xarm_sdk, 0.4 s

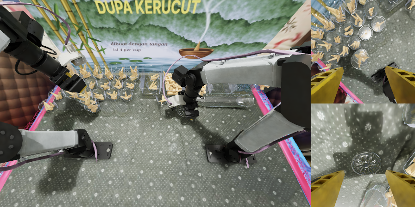R 212 -136 34, -1 -2 -100, 98 21 -1, 90. L 217 335 215, 20 -15 -97, -58 -81 1, 90. Camera -82 5 557, 52 2 -85, 3 -100 -1
right.set_servo_cartesian([212.4, -136.4, 34.1, -179.5, 0.9, 102.1])
right.set_gripper_position(811)
left.set_servo_cartesian([217.1, 335.1, 214.7, 179.4, -14.5, -35.5])
left.set_gripper_position(809)

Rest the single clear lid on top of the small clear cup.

right.set_servo_cartesian([214.5, -134.5, 15.0, -179.8, 0.8, 102.2])
right.set_gripper_position(817)
left.set_servo_cartesian([217.1, 335.1, 214.6, 179.4, -14.5, -35.5])
left.set_gripper_position(813)
